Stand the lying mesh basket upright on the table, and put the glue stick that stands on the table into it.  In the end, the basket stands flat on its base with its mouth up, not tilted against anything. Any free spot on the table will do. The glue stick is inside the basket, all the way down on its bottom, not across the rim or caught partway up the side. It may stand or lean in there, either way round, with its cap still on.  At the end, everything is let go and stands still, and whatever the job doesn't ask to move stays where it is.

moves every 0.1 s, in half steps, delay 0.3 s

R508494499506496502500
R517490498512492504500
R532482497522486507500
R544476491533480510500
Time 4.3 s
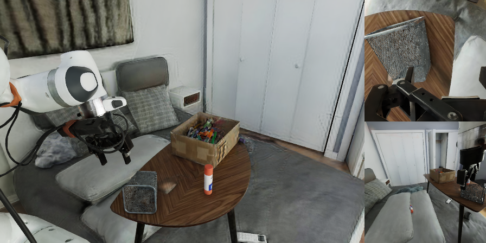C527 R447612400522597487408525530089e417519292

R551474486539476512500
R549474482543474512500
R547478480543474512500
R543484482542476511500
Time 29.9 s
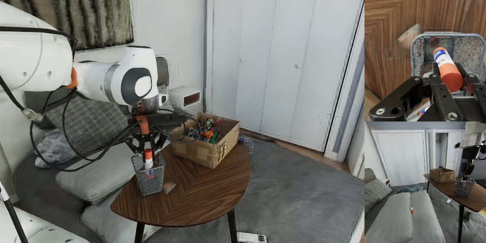C527 R471612407499600499406498466026e428515299

R493532500
R493522500
R494520501
R494520501
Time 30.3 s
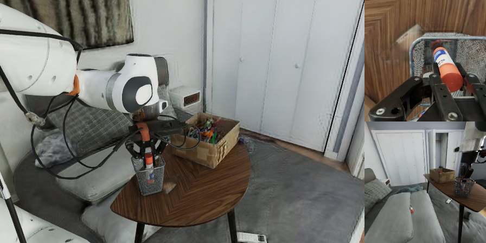C527 R471617407499600499406498466026e429515301

R494524501
R493526500
R493520500
R493514500
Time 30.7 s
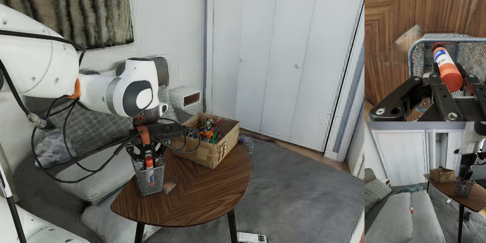C527 R471619407499600499406499466026e429514302

R494508501
R494506501
R496504499
R497502498
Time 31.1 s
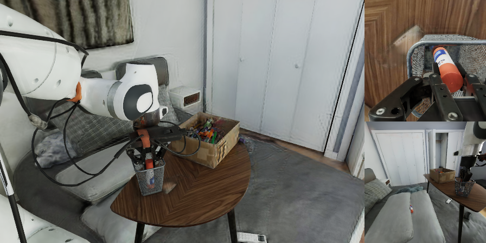C527 R470622407499600499406498466026e429514303

R498502496
R499502494
R499502494
R499502494
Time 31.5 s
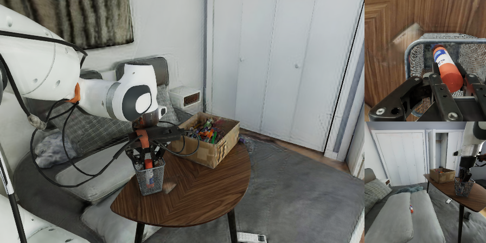C527 R470622408499600500406499466026e429514303

R501502496
R501502496
R501502496
R501502496
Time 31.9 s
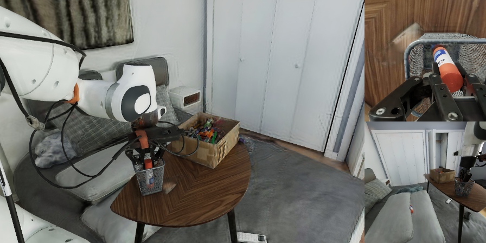C527 R470622407500600500406500466026e429514302

R501502496
R501502496
R501502496
R501502496
R501502496
R501502496
R502502497498498499514
R502502497498498499511
R502496497498498499511
R501490498
R501462498
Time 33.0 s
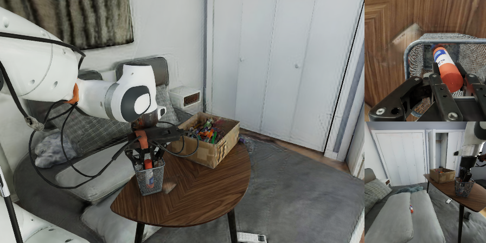C527 R470622407500600500406500466030e429514302

R501432498
R502392501
R504360508
R506384512
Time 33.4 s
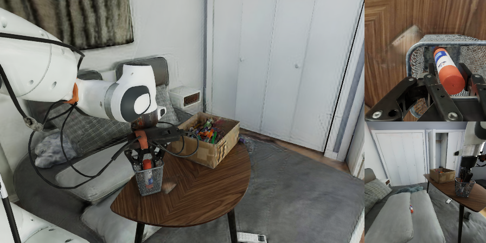C527 R469621406500600499406499466038e428515301

R507420510
R508456509
R510476510
R510480510
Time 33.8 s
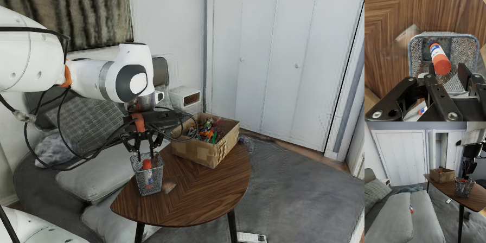C527 R469608406500600499406500466038e426516297

R510480510
R510482510
R508488509
R508494506
